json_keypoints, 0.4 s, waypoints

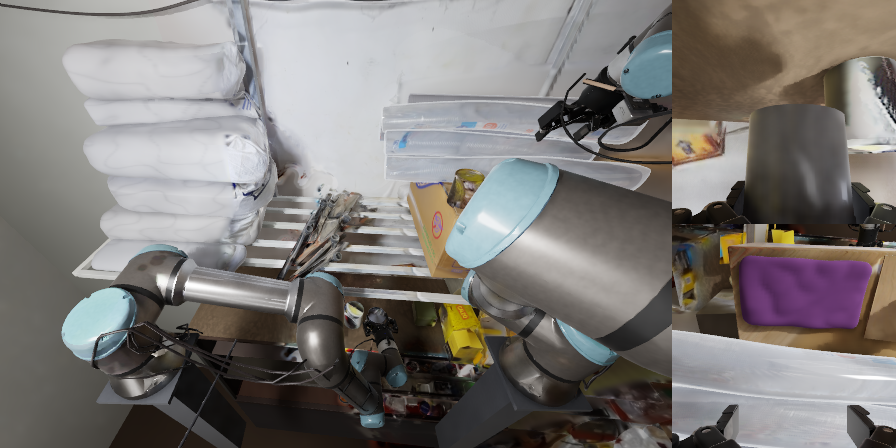R 374 -526 982, 48 -1 -88, 1 100 -1, 87. L 385 -166 144, 94 11 -31, -12 99 0, 82. Camera -254 2 1236, 76 2 -65, 2 -100 -1
{"right": {"points": [316.7, -524.5, 1087.0, 374.1, -579.3, 982.2, 374.8, -472.0, 981.5]}, "left": {"points": [271.6, -179.1, 181.8, 378.7, -114.8, 144.3, 390.8, -216.4, 144.1]}}

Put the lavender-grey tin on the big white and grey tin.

{"left": {"points": [284.9, -162.7, 220.2, 392.1, -113.3, 182.5, 402.4, -173.9, 182.7]}}
